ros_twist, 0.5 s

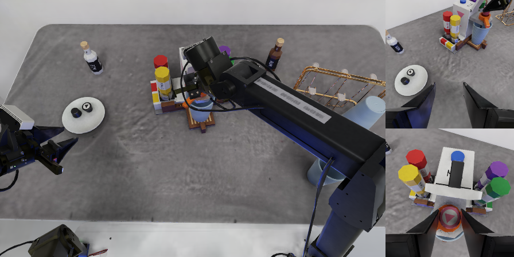R 417 -11 187, 62 21 -76, 34 -94 2, 31. L 234 293 225, 65 -44 -61, -56 -83 0, 43. Camera -1 -3 726, 46 2 -89, 2 -100 -1

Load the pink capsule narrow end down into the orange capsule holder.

right_twist: {linear: {x: 0.001, y: -0.001, z: -0.015}, angular: {x: 0.00, y: 0.00, z: 0.00}}
right_gripper: {position: 0.000}
left_twist: {linear: {x: 0.000, y: 0.000, z: 0.000}, angular: {x: 0.00, y: 0.00, z: 0.00}}
left_gripper: {position: 0.043}
